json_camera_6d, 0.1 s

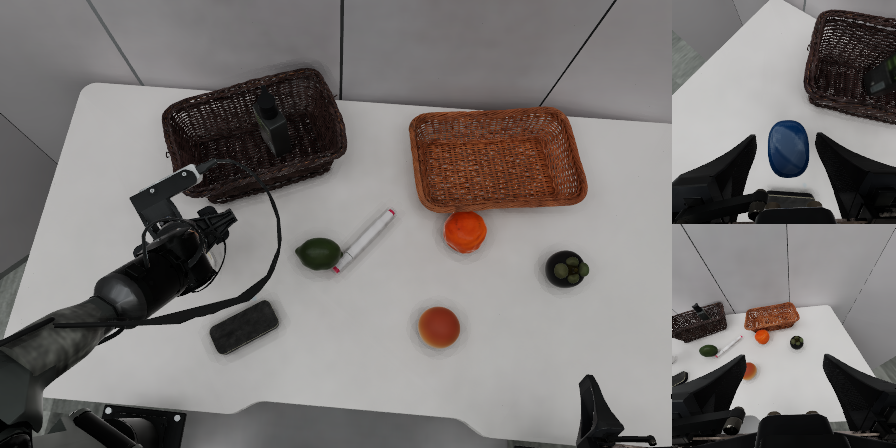R 326 184 545, 5 -65 76, 99 13 5, 100. L -235 21 769, -28 -9 96, 83 -52 19, 76. Camera 855, 0 -35 -94
{"right": {"position": [0.326, 0.184, 0.545], "rotation": [0.132, -0.746, -0.653, 0.990, 0.130, 0.051], "gripper": 0.100}, "left": {"position": [-0.235, 0.021, 0.769], "rotation": [-0.475, -0.851, -0.223, 0.834, -0.516, 0.194], "gripper": 0.076}}

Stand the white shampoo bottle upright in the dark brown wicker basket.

{"right": {"position": [0.326, 0.184, 0.545], "rotation": [0.131, -0.746, -0.653, 0.990, 0.130, 0.051], "gripper": 0.100}, "left": {"position": [-0.236, 0.021, 0.778], "rotation": [-0.475, -0.853, -0.217, 0.834, -0.515, 0.198], "gripper": 0.034}}
